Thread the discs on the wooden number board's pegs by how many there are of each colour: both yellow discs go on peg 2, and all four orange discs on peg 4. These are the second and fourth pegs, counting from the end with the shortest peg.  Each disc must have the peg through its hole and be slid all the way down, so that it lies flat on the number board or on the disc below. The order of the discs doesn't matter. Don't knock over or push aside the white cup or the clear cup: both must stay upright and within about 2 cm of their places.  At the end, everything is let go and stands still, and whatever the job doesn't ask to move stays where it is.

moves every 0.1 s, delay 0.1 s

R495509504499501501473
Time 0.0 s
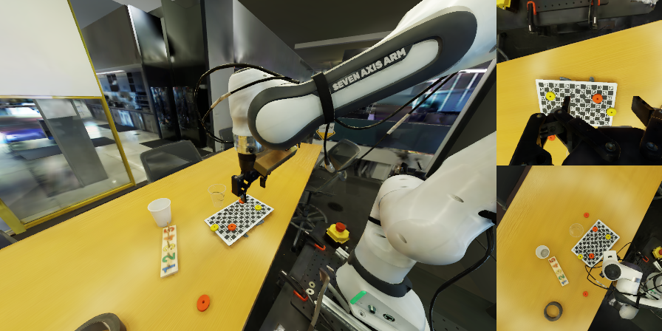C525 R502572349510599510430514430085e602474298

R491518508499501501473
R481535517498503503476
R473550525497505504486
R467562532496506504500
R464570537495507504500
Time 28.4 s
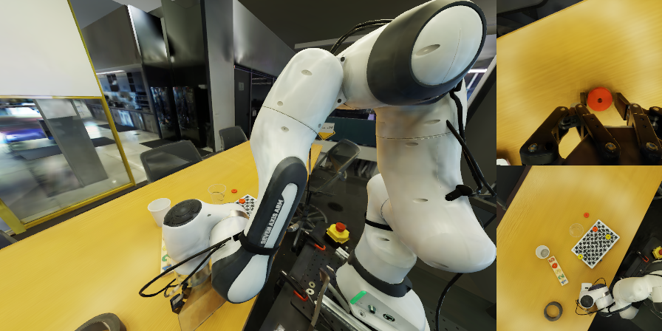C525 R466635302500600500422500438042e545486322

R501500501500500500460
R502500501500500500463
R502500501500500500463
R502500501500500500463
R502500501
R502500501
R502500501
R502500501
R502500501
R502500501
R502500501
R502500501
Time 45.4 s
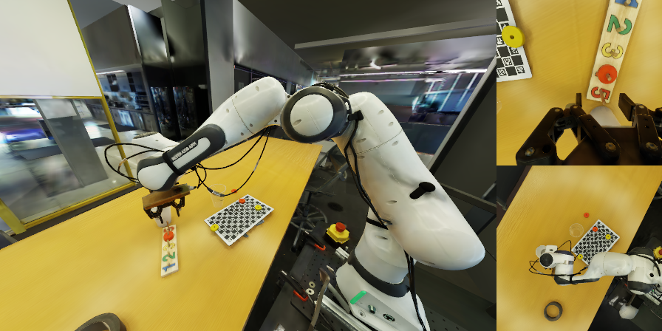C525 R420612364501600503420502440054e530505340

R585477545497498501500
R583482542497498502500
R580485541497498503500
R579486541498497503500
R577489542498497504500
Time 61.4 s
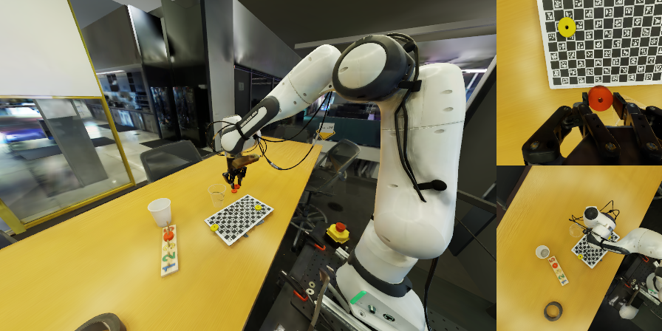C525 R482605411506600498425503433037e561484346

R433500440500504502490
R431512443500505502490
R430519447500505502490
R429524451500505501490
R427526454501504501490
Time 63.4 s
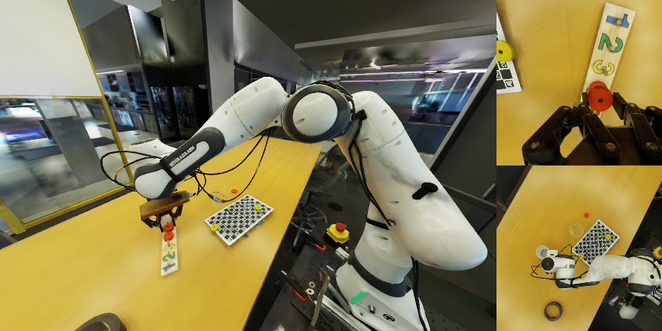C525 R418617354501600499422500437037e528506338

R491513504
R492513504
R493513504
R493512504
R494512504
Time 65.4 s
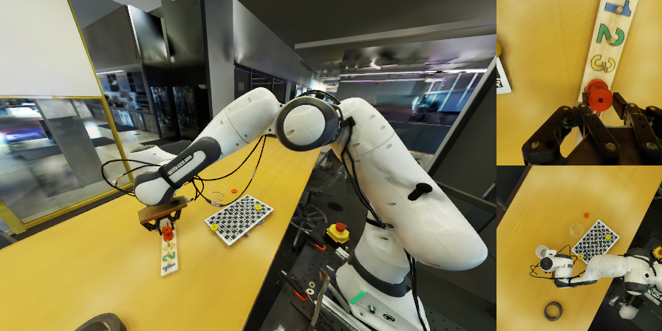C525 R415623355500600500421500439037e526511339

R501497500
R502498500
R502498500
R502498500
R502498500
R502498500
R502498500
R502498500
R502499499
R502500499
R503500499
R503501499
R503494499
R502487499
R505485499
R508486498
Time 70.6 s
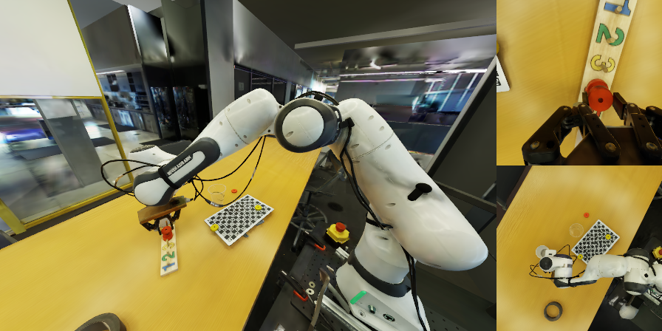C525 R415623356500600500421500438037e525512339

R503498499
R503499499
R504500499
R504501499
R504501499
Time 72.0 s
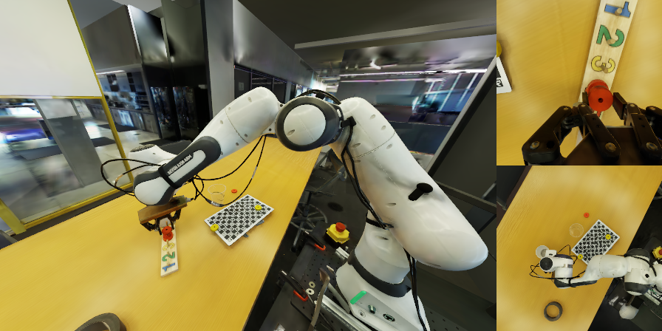C525 R416623355500600500421500438037e525511339

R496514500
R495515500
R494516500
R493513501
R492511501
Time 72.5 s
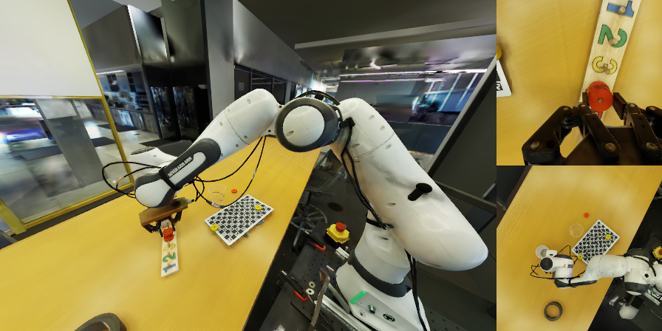C525 R417625355501600499421501438037e525512339

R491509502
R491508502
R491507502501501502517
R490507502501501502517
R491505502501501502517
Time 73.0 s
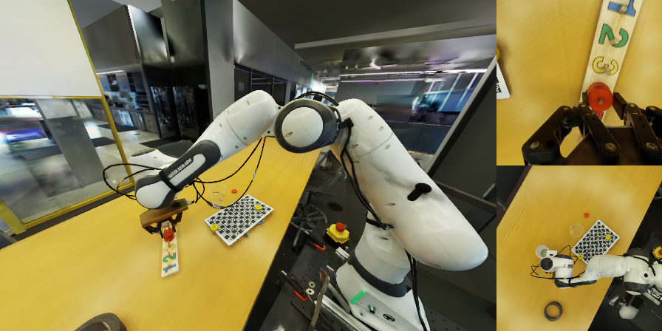C525 R417626354502600499421501438040e525512339

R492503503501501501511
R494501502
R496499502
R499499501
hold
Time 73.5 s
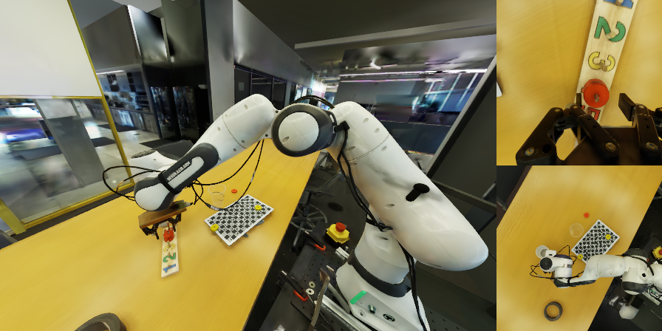C525 R414627355500600499421499439054e524514339

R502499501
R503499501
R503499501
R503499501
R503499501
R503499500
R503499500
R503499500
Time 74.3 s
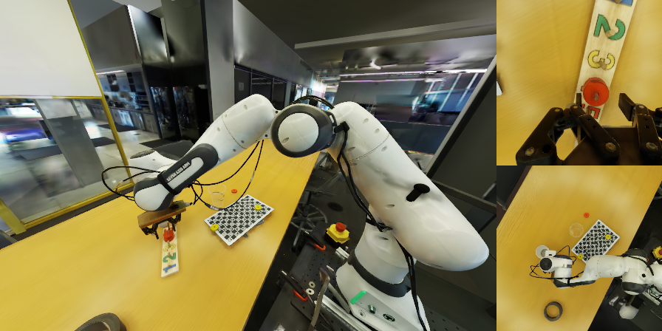C525 R414627355500600500421500439054e524514339

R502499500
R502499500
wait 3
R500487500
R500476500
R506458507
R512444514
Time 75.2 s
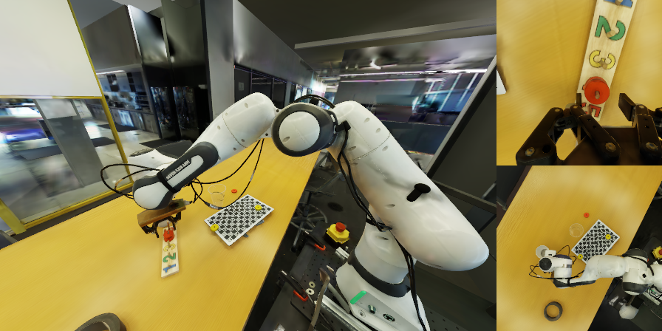C525 R414625356501600500421501439054e525513339

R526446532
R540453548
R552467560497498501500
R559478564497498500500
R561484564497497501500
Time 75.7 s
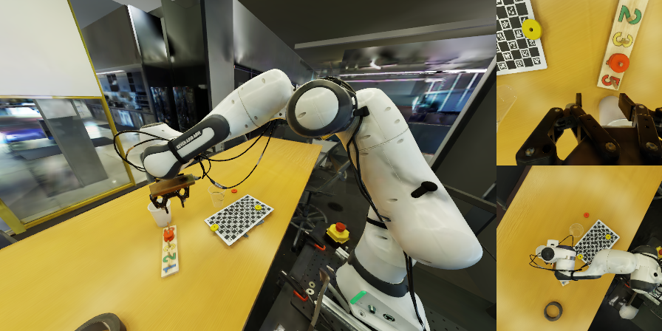C525 R423607372501600503420502440054e533503341

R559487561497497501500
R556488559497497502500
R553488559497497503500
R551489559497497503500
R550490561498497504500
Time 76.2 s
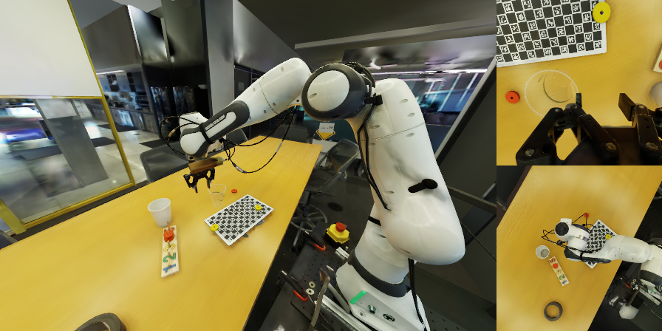C525 R444601400503600502420504440054e544496348

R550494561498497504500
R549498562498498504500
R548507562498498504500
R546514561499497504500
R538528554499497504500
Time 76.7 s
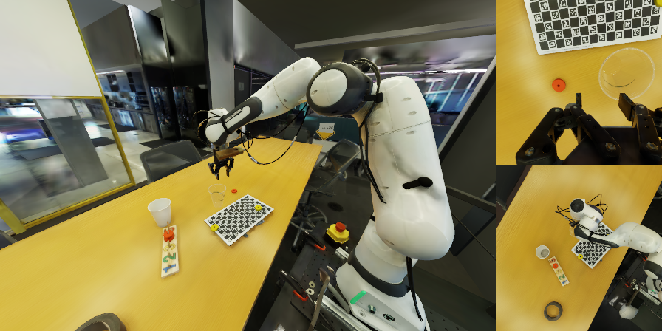C525 R465599426504600501420503440054e552494354

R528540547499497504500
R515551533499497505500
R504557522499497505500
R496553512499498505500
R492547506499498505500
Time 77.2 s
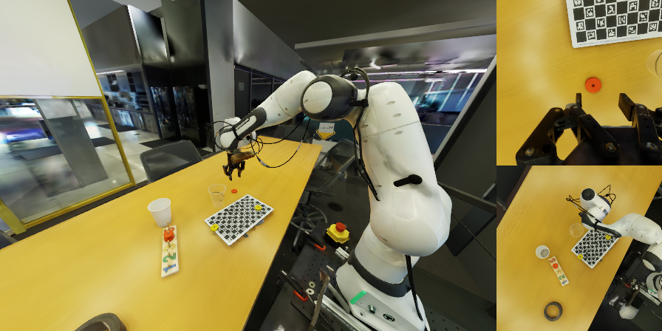C525 R478612440504600500421503439054e554498362

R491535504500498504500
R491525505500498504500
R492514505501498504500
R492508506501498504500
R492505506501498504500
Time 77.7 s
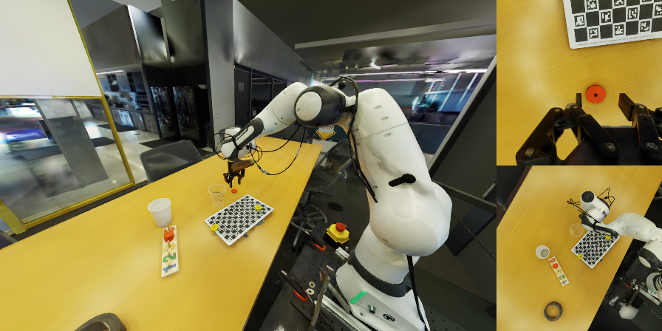C525 R478623440504600499421502439054e552503365

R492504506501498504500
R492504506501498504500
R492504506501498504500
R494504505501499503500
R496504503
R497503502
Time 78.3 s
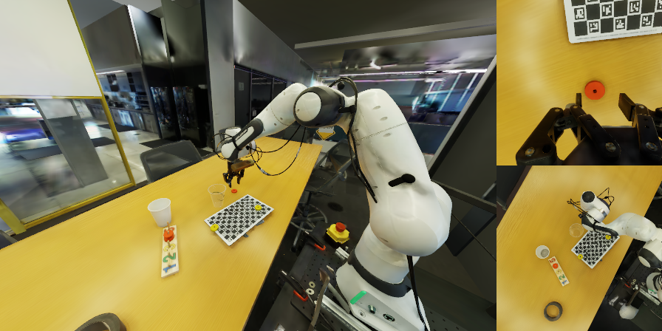C525 R477623441501600500422501438054e551503365

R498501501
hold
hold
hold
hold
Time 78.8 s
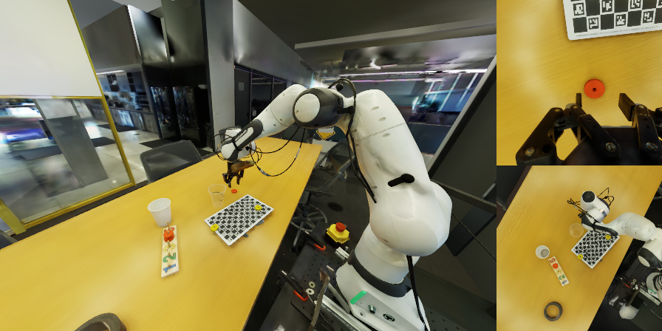C525 R476624442500600500422500438054e551504366

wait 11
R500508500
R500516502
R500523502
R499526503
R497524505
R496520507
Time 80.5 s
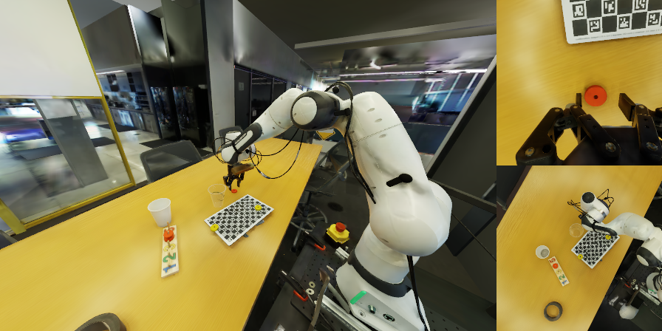C525 R477629441501600499422500438054e550506367

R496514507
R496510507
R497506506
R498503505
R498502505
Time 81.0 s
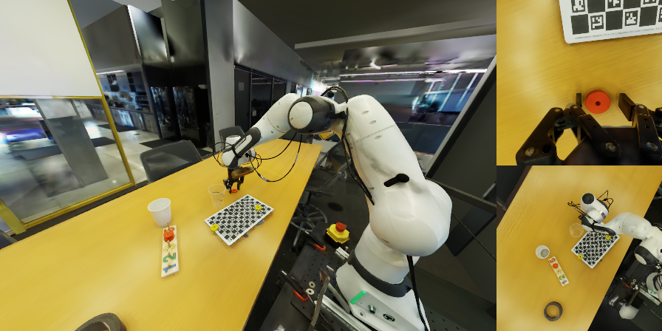C525 R477634441501600498421500438054e549509369

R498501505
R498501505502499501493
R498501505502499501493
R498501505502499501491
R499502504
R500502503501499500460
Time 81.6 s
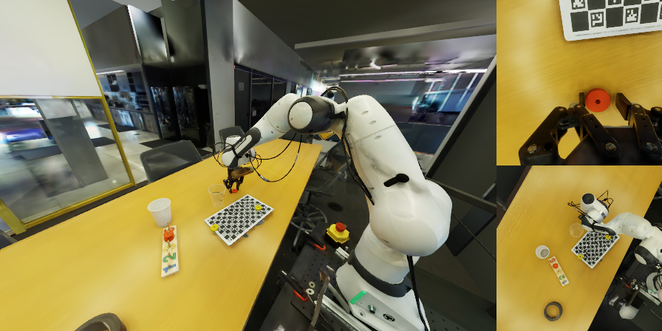C525 R476634442500600499421499438045e549509369

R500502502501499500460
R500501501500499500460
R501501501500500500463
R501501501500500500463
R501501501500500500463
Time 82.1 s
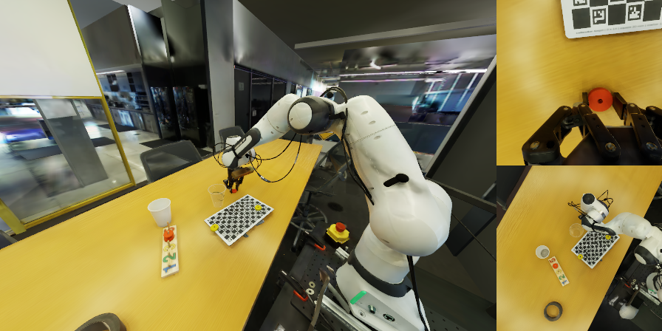C525 R476635442500600500422500438037e549509369

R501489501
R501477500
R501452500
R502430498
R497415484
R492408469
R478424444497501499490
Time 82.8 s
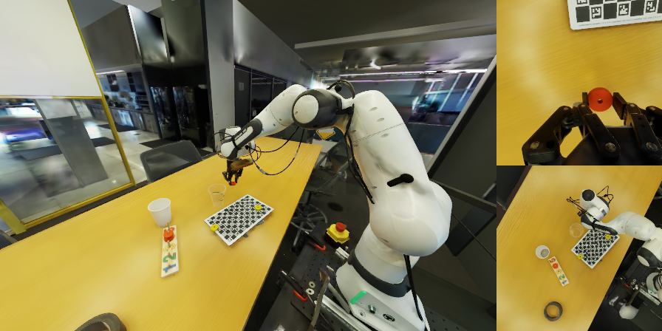C525 R474619445499600502422501437037e551504365

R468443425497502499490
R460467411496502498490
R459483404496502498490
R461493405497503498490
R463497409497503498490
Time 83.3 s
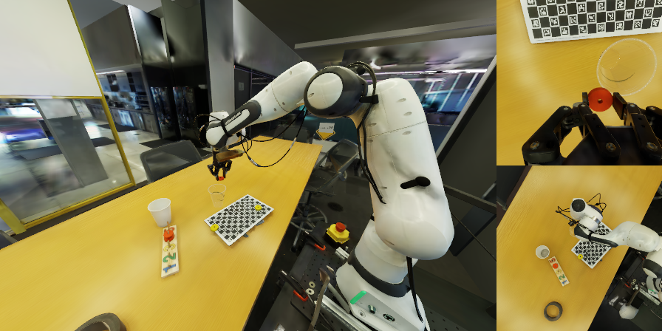C525 R458602422498600502423499436037e550495354

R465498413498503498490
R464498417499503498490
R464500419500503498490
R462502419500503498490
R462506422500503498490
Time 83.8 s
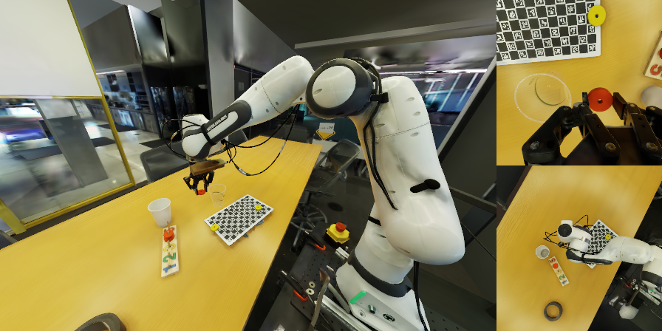C525 R440603391498600500423499436037e544494346

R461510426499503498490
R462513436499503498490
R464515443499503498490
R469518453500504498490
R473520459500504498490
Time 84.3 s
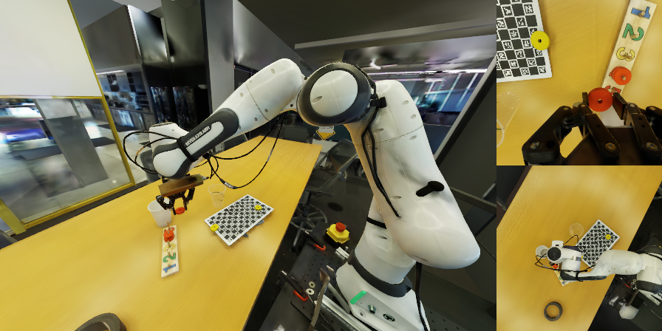C525 R426608364499600500423499436037e536498339

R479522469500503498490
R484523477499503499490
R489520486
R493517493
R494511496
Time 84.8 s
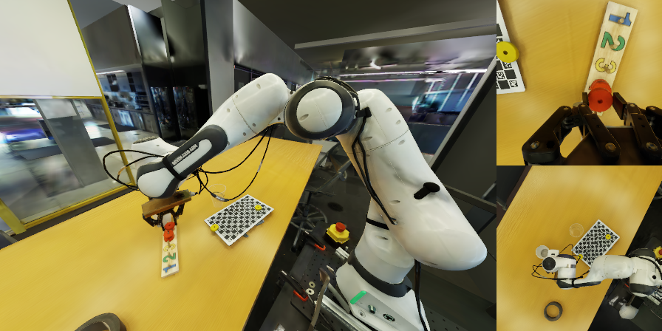C525 R420617354500600500422500437037e530505338

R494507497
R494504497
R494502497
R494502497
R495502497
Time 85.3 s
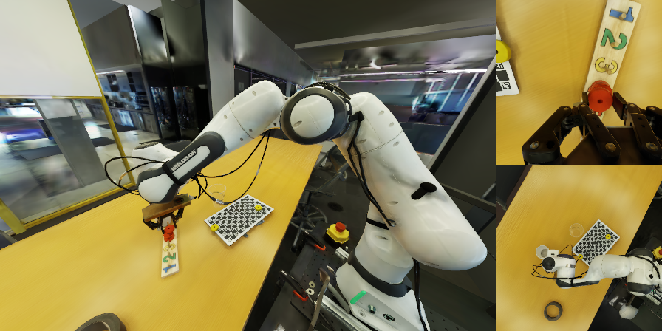C525 R419621355500600499422499437037e528507338

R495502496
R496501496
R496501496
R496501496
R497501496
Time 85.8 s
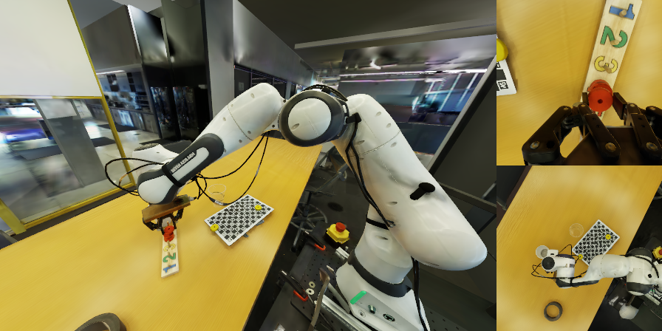C525 R418622355500600499422499437037e527509339

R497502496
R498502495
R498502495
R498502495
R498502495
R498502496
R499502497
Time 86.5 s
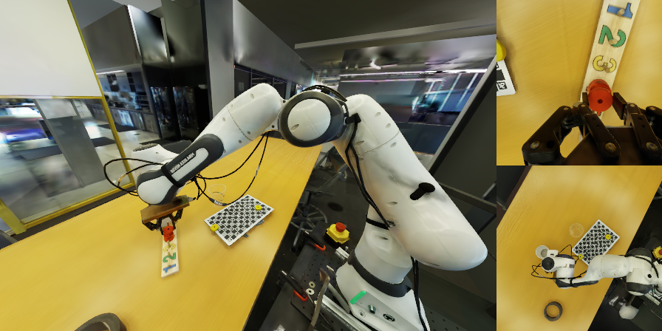C525 R417622355500600499421499438037e527509338

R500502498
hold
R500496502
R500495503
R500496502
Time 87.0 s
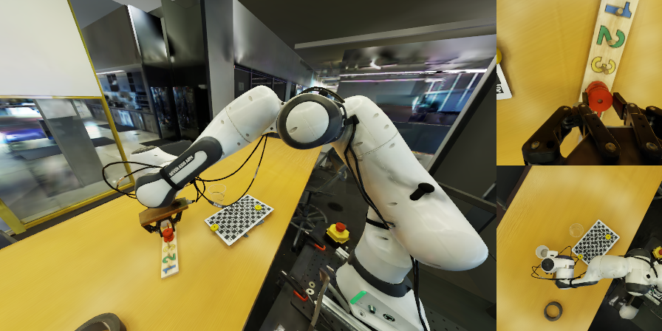C525 R417623353500600499421499439037e526510338

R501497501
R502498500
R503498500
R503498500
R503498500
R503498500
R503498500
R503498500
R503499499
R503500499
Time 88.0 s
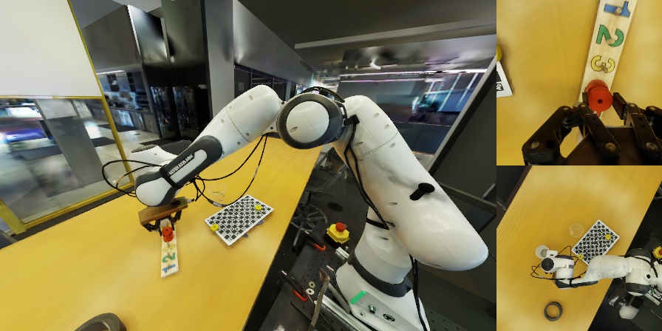C525 R416622354499600500421499439037e526510338

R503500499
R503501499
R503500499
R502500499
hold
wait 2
